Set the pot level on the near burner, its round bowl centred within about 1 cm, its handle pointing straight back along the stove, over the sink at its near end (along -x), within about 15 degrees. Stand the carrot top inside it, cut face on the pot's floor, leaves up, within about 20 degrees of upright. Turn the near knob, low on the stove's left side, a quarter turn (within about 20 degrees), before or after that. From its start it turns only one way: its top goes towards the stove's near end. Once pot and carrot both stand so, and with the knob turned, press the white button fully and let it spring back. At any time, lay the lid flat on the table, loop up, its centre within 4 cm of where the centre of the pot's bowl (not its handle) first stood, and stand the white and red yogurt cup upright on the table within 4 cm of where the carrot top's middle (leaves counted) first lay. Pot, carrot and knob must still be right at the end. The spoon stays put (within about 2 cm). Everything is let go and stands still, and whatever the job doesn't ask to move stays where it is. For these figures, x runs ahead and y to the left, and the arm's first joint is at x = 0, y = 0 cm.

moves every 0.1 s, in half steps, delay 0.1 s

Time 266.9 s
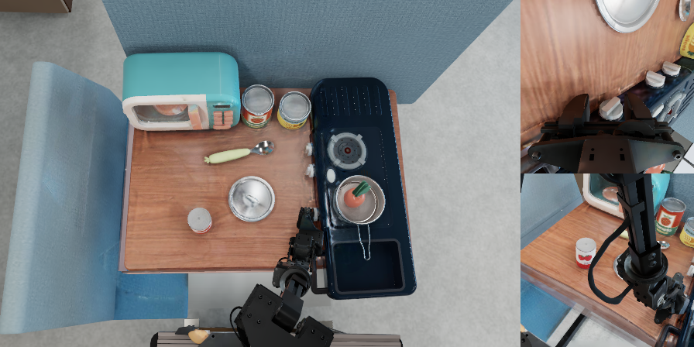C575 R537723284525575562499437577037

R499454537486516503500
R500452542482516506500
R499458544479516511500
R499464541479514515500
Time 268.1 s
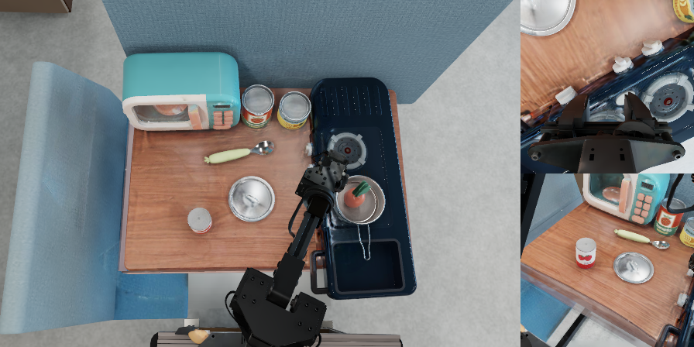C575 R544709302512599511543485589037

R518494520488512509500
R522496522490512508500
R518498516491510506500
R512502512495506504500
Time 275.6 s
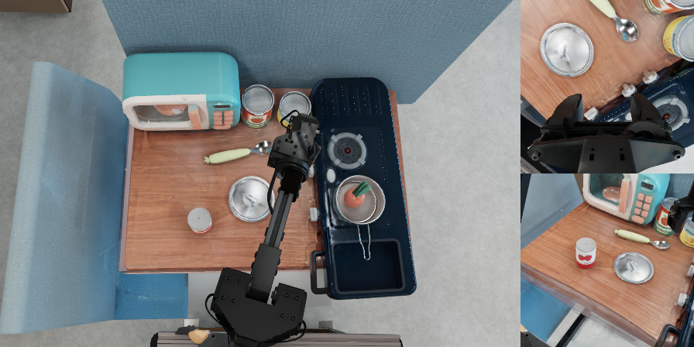C575 R527695307504600499553498585051

hold
hold
hold
hold
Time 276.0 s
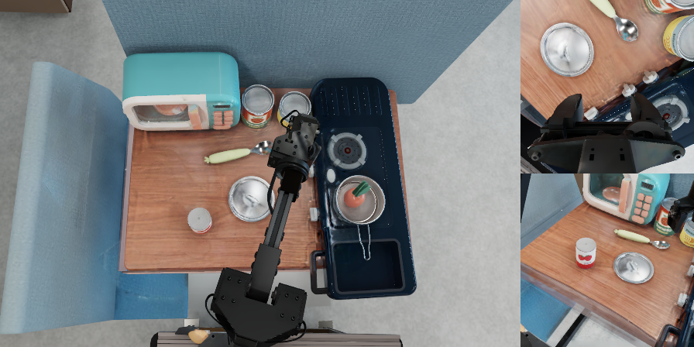C575 R527695307504600499553498585051

hold
hold
hold
hold
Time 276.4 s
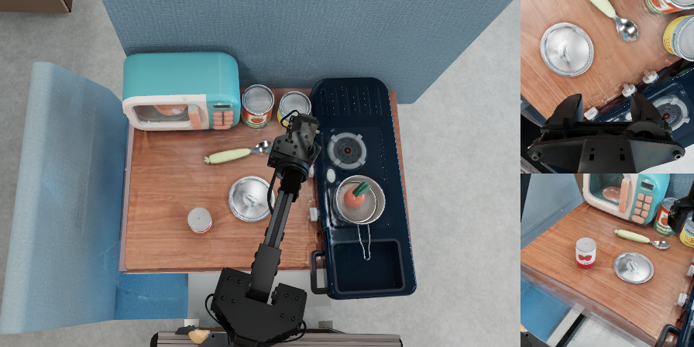C575 R527695307504600499553498585051

done
